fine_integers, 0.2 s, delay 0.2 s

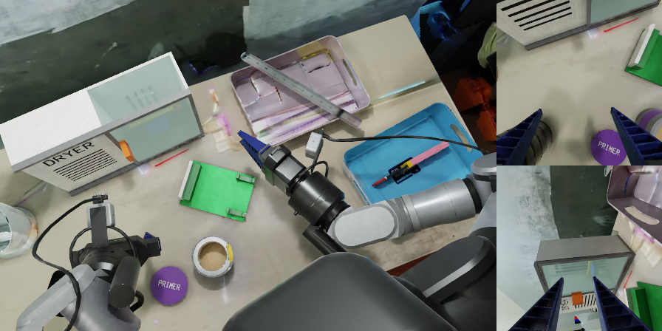R 401 -144 170, 97 17 -15, -15 -2 -99, 42. L 362 174 132, 47 -10 -88, -37 -92 -9, 95. Camera 172 -11 982, 21 -13 -97, -53 -85 0
40124,-14430,17046,-13983,11819,-10130,4154,36200,17431,13184,29750,-6110,7715,9548

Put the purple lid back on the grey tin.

40012,-14485,16904,-13978,11882,-10109,4190,31178,16634,10562,30231,-7553,4660,9552
